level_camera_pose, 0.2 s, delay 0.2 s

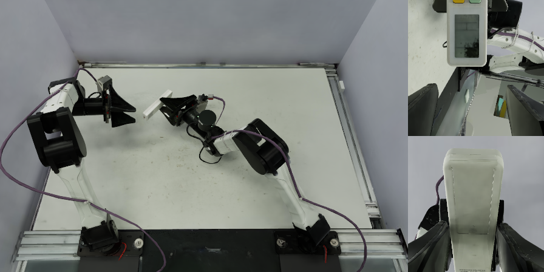R -147 809 611, -73 -13 67, -23 97 -6, 36. L -248 775 545, 94 25 22, 24 -97 6, 58. Camera 945, 0 86 51, 100 1 0
R463702403427487567477597494036 L438694386594525522524403506058

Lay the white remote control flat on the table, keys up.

R463702403427486567477597494000 L446698390595524521523403507058
